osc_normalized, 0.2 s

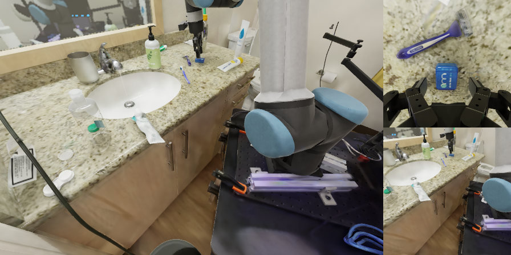R 388 -539 42, -20 0 -98, -4 -100 0, 66. Camera 302 347 358, 8 -70 -71, -99 -16 4

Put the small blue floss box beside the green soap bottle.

[-0.003, 0.001, -0.013, 0.000, 0.000, 0.000, -0.56]
